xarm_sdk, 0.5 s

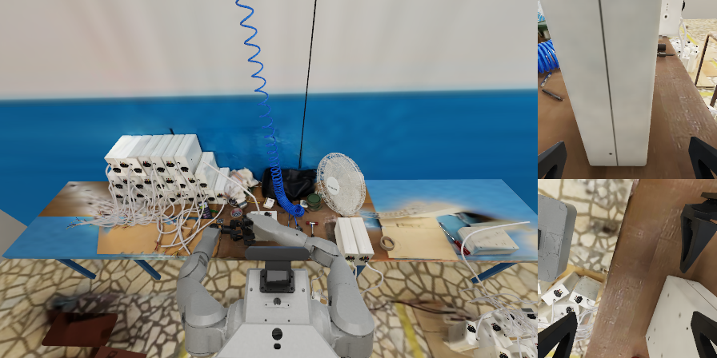R 524 177 219, 1 15 -99, 96 27 5, 88. L 642 215 106, 3 -98 -18, -100 -3 0, 90. Camera -122 2 1424, 69 3 -72, 1 -100 -3
right.set_servo_cartesian([524.2, 176.7, 219.2, 177.3, -7.9, 106.1])
right.set_gripper_position(834)
left.set_servo_cartesian([642.1, 214.9, 106.1, -179.4, -79.5, -88.8])
left.set_gripper_position(846)

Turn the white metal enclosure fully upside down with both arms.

right.set_servo_cartesian([566.7, 209.3, 250.3, 180.2, 4.8, 103.2])
right.set_gripper_position(850)
left.set_servo_cartesian([639.5, 214.5, 104.6, -180.2, -79.2, -88.0])
